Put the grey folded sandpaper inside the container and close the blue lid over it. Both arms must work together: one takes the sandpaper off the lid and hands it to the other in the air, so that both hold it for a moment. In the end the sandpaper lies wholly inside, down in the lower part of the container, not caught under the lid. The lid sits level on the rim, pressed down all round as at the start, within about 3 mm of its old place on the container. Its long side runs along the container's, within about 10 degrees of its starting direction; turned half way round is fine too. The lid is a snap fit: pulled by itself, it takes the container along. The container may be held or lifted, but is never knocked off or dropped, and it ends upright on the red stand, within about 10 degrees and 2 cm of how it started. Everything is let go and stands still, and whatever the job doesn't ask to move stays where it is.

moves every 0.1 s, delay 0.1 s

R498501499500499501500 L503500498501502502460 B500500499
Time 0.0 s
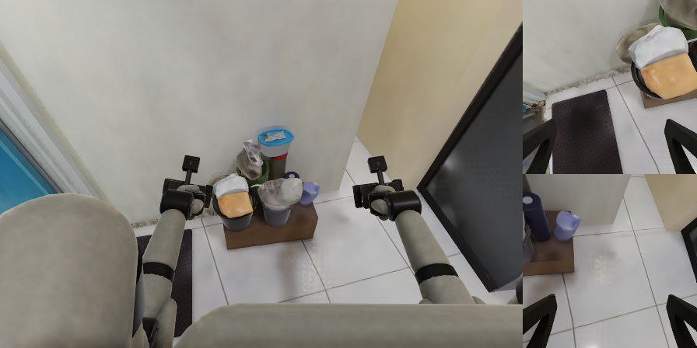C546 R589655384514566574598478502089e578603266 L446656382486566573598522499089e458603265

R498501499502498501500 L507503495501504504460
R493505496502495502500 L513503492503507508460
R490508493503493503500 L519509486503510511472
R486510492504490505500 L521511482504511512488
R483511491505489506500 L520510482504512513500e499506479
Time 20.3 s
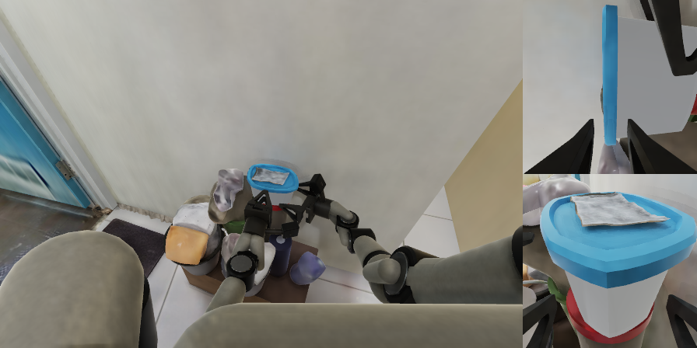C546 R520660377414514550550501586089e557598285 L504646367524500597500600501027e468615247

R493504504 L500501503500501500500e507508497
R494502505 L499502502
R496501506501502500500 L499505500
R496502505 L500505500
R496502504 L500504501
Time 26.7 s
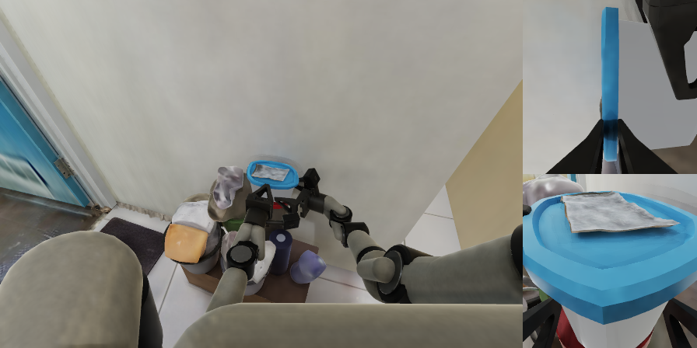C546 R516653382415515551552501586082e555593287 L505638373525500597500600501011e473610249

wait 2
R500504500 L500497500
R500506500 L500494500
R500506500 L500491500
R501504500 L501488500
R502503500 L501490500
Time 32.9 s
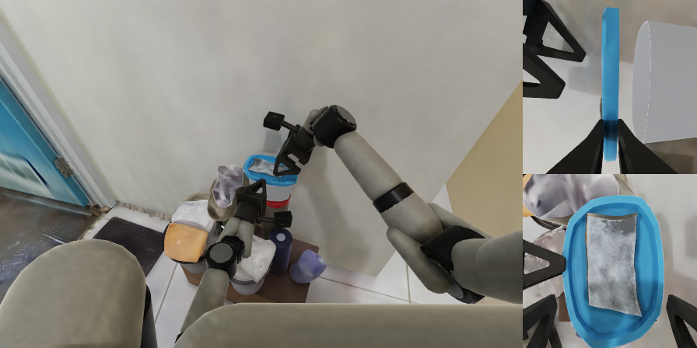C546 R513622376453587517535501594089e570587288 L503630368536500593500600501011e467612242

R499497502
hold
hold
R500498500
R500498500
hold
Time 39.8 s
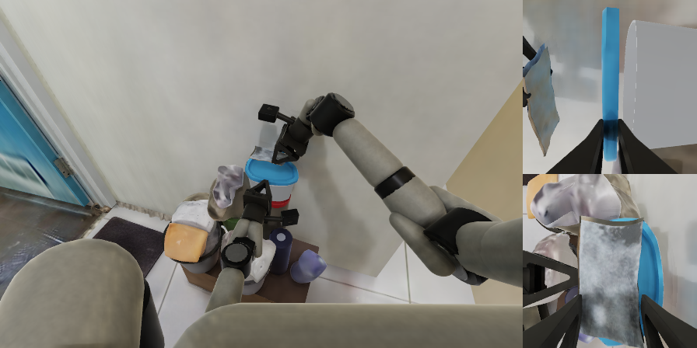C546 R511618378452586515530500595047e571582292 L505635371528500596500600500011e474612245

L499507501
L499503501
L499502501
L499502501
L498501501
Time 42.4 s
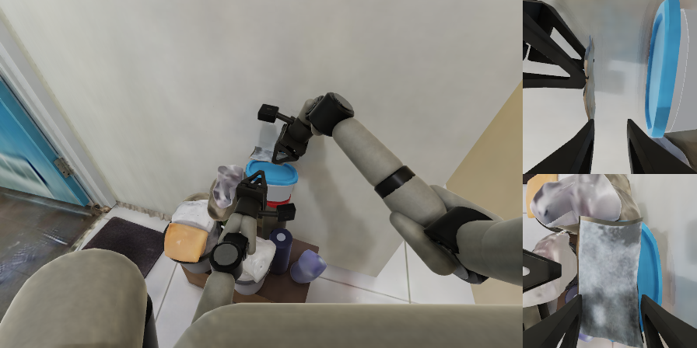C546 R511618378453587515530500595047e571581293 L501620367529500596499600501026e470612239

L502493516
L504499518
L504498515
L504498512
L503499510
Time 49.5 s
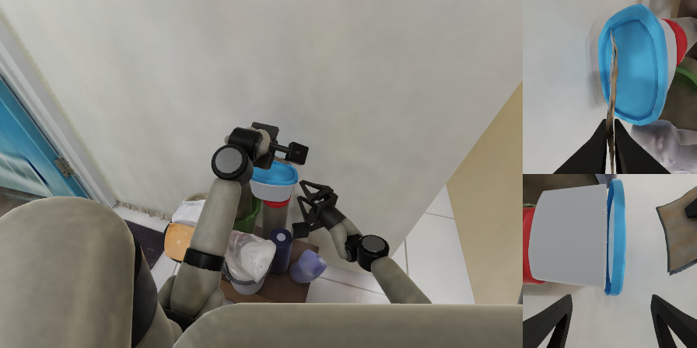C546 R528638367443500582499400500063e574607252 L505615377519582554472557423006e468606267

R500501498
R500501498
hold
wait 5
R497500505500500499495
R494500510500500500495
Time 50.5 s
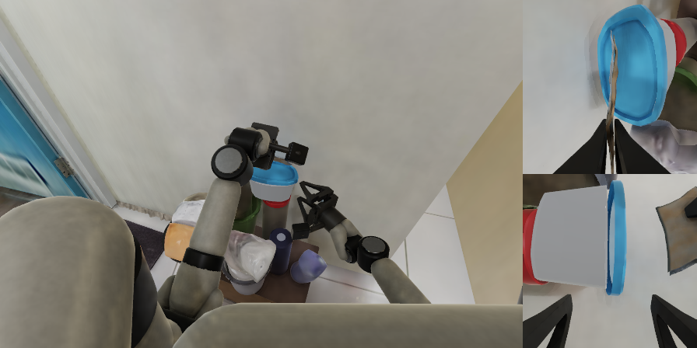C546 R528638366443501582500400501062e574607252 L505616377519582554472557423006e468606267

R492500512500500500490
R492497512501500499490
R493497510502499499490e488501509
R494499506501499500490e488502505
R496499506500500501491
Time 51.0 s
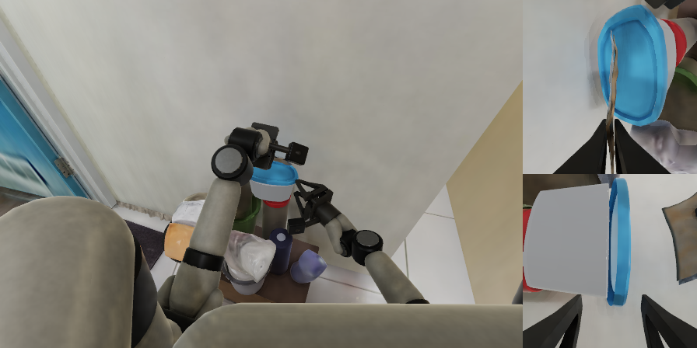C546 R525638371443501582499400500044e571607256 L505616377519582554472557423006e468606267

R496499506500500500495
R495501507
R495498508
R495497506
R497498503e494501502
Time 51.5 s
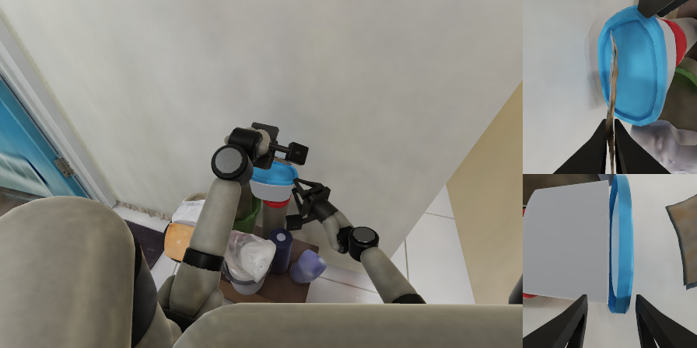C546 R524638373443501582500400501039e568607258 L505616377519582554472557423006e468606267

R498500501e494501500
R499499501
R498501499
R498501499
hold
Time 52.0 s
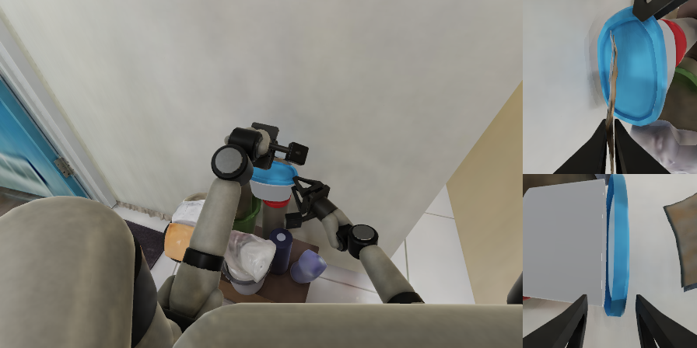C546 R524638374443501582499400500039e567608258 L505616377519582554472557423006e468606267

hold
R499500500500500500462
R500500500500500500462
R500500500500500500476
R500500500500500500490
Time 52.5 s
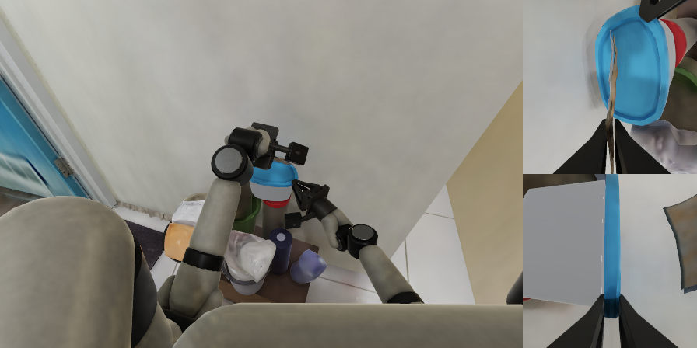C546 R524638374443501582499400500011e567608258 L505616377519582554472557423006e468606267

R500500500500500500490
R500500500500500500490
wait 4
R500496500
R500491500
R500484500
R500479500
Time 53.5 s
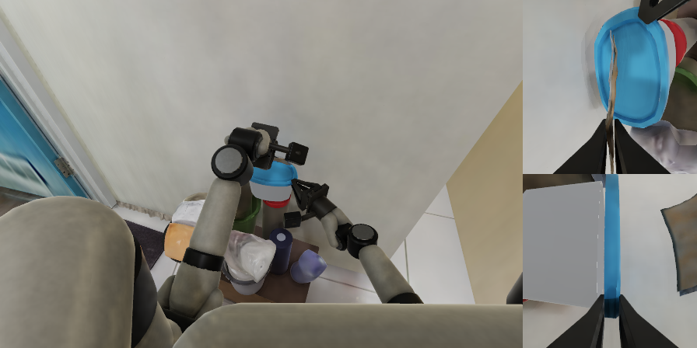C546 R523635373443501582499400500011e568608257 L505616377519582554472557423006e468605267

R511485496
R522493492
R533501488 L500501503498500501494e494496507
R534501485e511501483 L500503505496500502494e494494511
R532500485e509501484 L500502506496500502494
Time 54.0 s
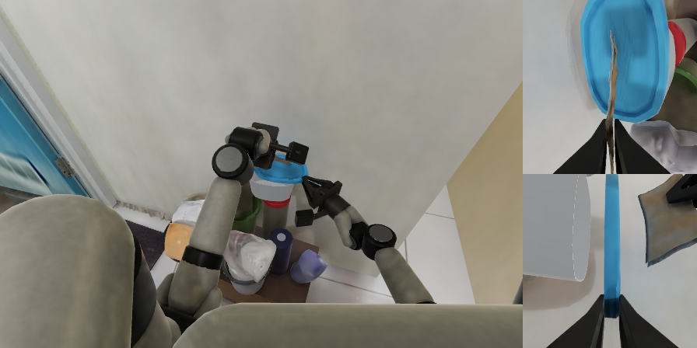C546 R532631370443501582499400500011e572608252 L505616377519583553472556422006e467605268

R532500486 L500503509494499503494
R532499485 L501506512490498503494
R534497487 L501502515490498503494
R533497486 L501498514493499502494e498485523
R533497485 L500499511495499502494e495486519
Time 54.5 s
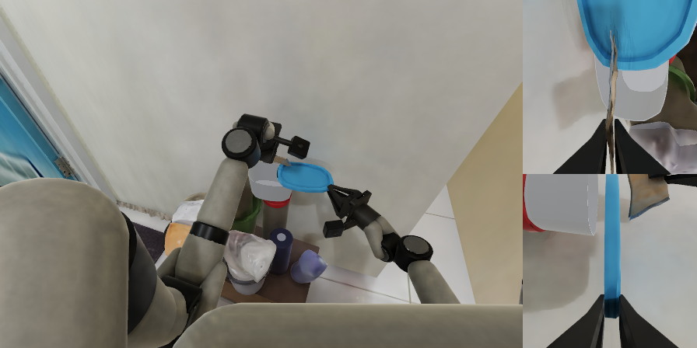C546 R549632362443502582499400501011e578608245 L506619382514591540470542414006e468600277

R532497486e506499490 L497502508495499503494
R529497488e503500492 L500513503497500501494
R524496489 L502521502
R513497493 L502530502e495499499
R507498497 L501538500e495500499
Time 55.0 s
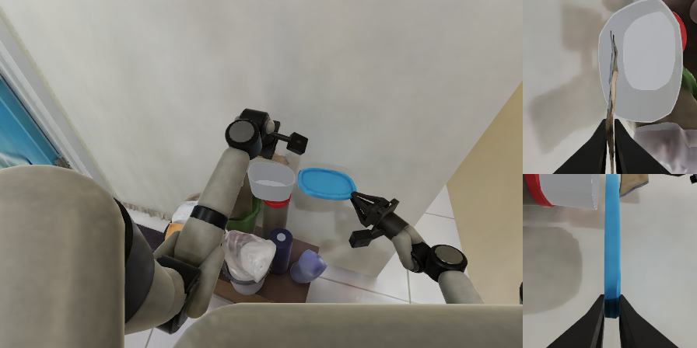C546 R561632357443502582499400501011e581607241 L505623386511592537471539413006e467596282

R501497500 L499531499
R501496501e490504502 L498525501
R501496501e488505502 L500523502
R501498501 L500525501
L502515500
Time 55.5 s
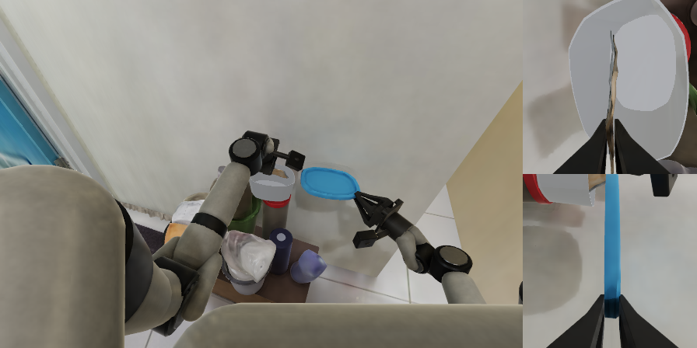C546 R562631357443500582500400500011e579607241 L505639386511592536471538412006e466596282

L501512501
L501512501
L500512501
Re490504502 L500509501
Re489504502 L500508502
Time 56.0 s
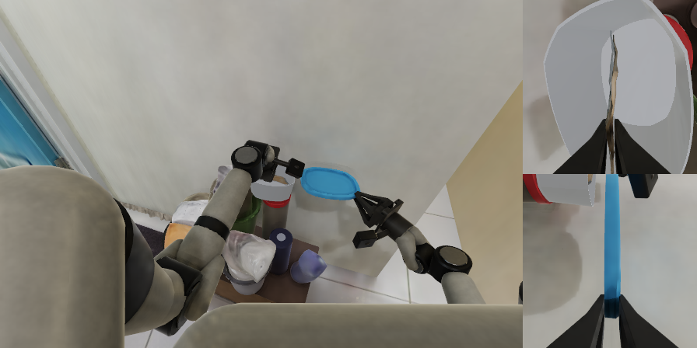C546 R563631356442501582499400500011e579608241 L506644386512593536470538412006e467597282

L499508502
L499508502
L499507502
L500504501
hold
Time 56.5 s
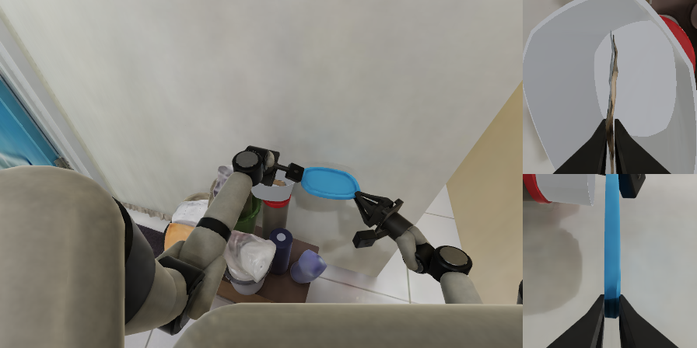C546 R562631357443500582500400500011e577609241 L506648386512593536470537412006e468596282

hold
hold
hold
L500499501500500500514
L500499500500500500508
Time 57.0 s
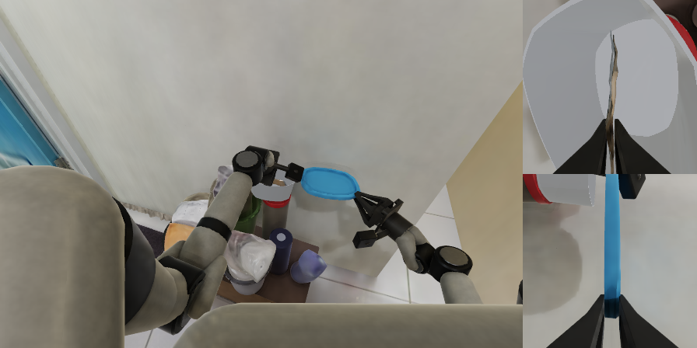C546 R562631357443500582500400500011e576609241 L506648386512593536470538412006e468596282

L500500500500500501506
hold
hold
hold
L500501497497499501500
L499500495495499501500
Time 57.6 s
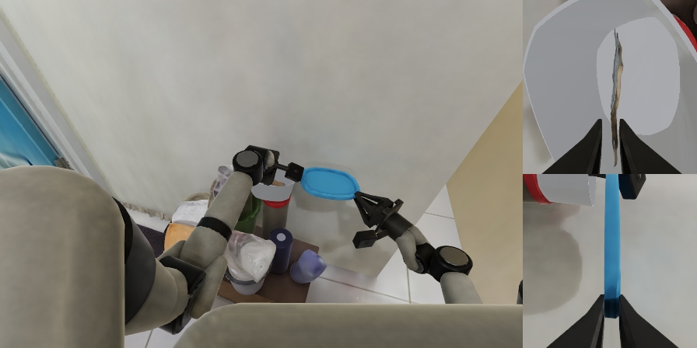C546 R562631357443500582500400500011e576609241 L506648386511593536470537412014e469596282

L498499491490499503500
L497497489487499504500
L498494492490500503500
L500493494492500502500
L500484496498500500500
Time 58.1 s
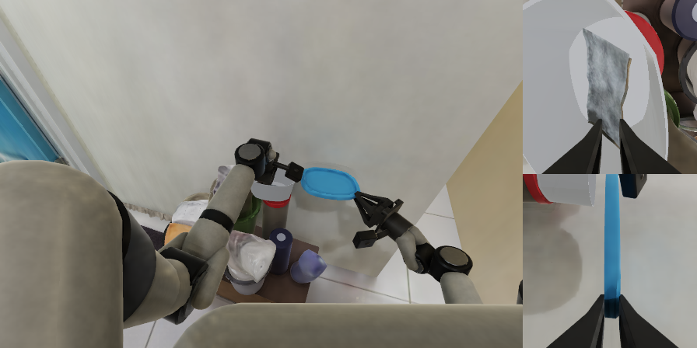C546 R562631357443500582500400500011e576609241 L504648381505598519469519407014e468594284

L502471500503499499500
L505461503508500498500e483498497
L508460502508500497500e482496499
L509458503510500497500
L513452506512500497500
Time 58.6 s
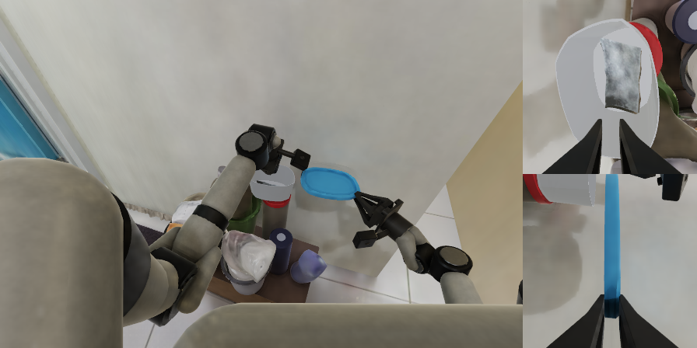C546 R562631357443500582500400500011e576609241 L507632382509596528470529409014e465594284

L510471503507500498500
L503492500e495497502
L497502499e494497502
L498503499
hold
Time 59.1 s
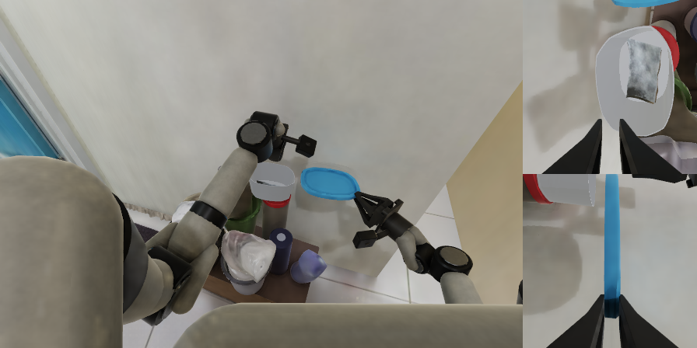C546 R562631357443500582500400500011e576609241 L509623383511593536471537412014e463593284

hold
hold
hold
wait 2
R490500505 L500500499500500500486
R479500509 L500500500500500500486
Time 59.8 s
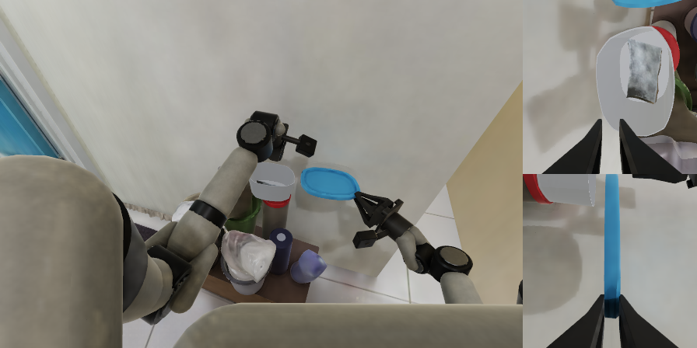C546 R562632357443501582499400501011e575609242 L510623383511593536471538412003e463593284

R468498513
R463496516
R464492518 Le491494504
R478491514 Le490492504
R478493513 L497499501
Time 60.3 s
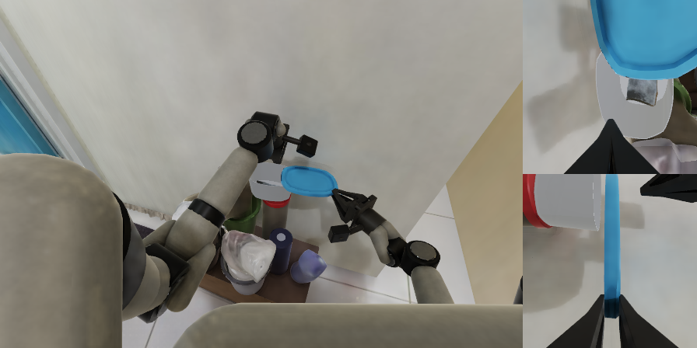C546 R548633362443502582500400502011e569610244 L510623383511593536471538412000e462592285

R471495515 L498500500
R461495517
R475494512
R479495513 Le490492504
R474496515 Le489491505
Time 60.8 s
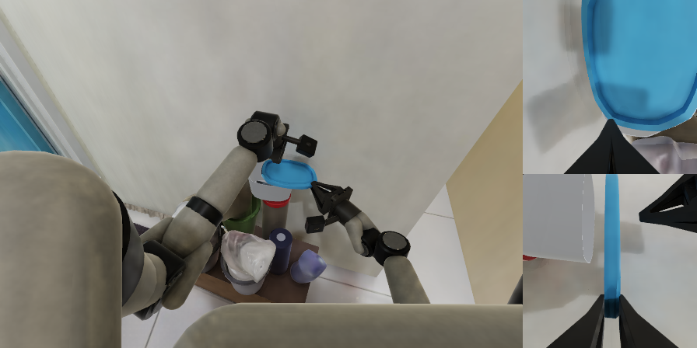C546 R536632367443501582500400501011e564611249 L510623383511593536472538412000e461591285

R467495515 L499498501
R477492512 L500498501
R487498509 L501505500
R488502508 L501510500
R490504505 L501515499e494495502
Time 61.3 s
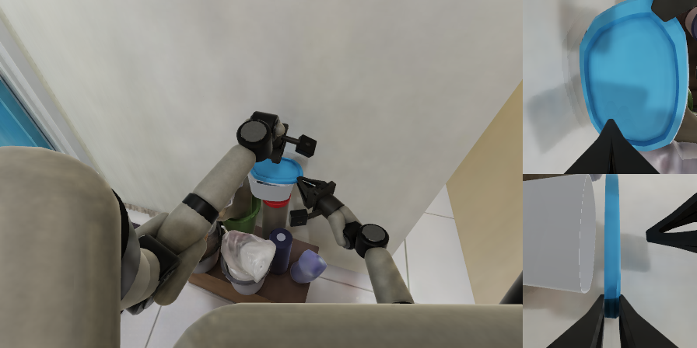C546 R526634372443502582499400502011e560610253 L509623384510593536471538412000e458590286

R495501503 L502515498e494495502
R499500503 L500513498
R498500502 L498508501
R498499502 L499508500
R498499502 L500508499
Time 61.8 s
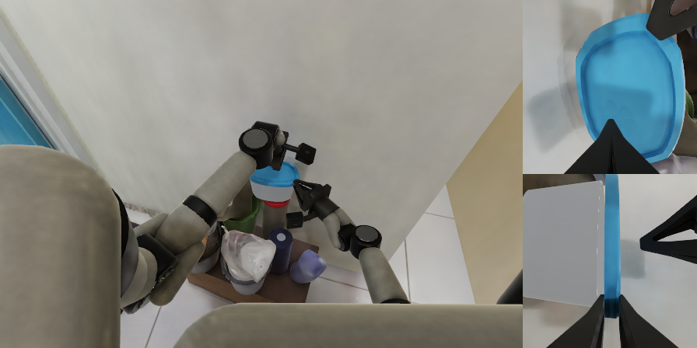C546 R525637373443502582499400502011e559610255 L510629383511593536471538412000e458589286

R498499502 L500508499
R498500502 L500509499
R498499501 L501507499
R498499501 L502504499
R498499501 L502501499
